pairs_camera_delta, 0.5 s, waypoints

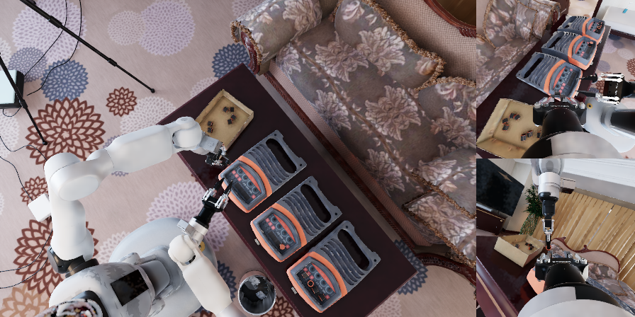R -42 87 1285, 52 -82 25, 78 32 -54, 39. L -42 14 1316, 42 33 84, -41 90 -15, 19. Camera 1447, 0 -20 -98

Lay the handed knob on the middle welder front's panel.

R: position x=+2 y=+0 z=+0 rotation rx=+0.1 ry=+0.0 rz=+0.2 grip=+1 | L: position x=+20 y=+40 z=-24 rotation rx=-0.1 ry=+1.6 rz=+3.4 grip=-11
